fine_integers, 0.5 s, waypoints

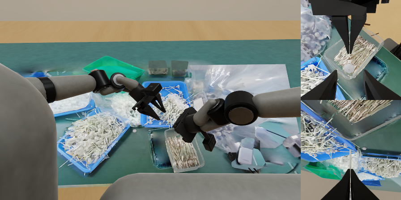R 376 -32 159, 43 40 -81, -80 58 -14, 1. L 409 25 193, -41 -71 -58, -81 57 -14, 36. Base. Camera 64 61 621, 70 0 -72, 0 -100 0
37572,-3220,15902,-11991,22282,2073,83,40878,2515,19302,9661,-20553,6764,3598,0,0,0

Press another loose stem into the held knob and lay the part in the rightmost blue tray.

40866,-2212,16265,-9023,23719,2656,0,41210,7518,20984,9773,-20565,6746,3646,0,0,0
